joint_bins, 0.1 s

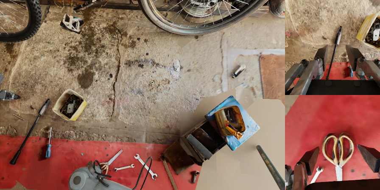R joints -44 72 -50 87 -61 -28 -72, 189 17 15, 0 0 -100, 71 70 0, 78. L joints -30 -32 100 -83 -120 41 -16, 494 366 224, 14 -6 -99, -11 -99 5, 36. Camera 322 -163 1028, 25 -1 -97, 4 -100 2

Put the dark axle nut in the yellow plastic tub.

129 125 131 134 131 126 124 96 128 128 128 128 128 128 128 90
